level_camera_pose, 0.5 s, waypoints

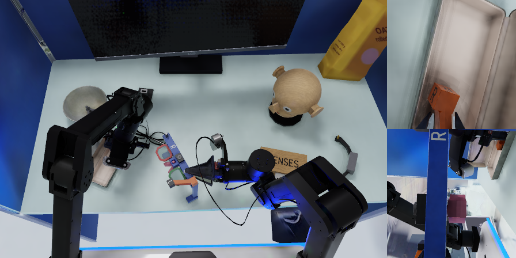R -10 721 249, -100 -1 0, -1 100 2, 16. L -246 839 351, -42 88 -22, -91 -41 10, 19. Camera 864, 0 89 46, 100 0 0
R498680312400499500499600502016 L438710338458588478409459510019

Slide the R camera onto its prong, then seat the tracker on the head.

R498681312400500500500600501000 L438710338458588478409459510016
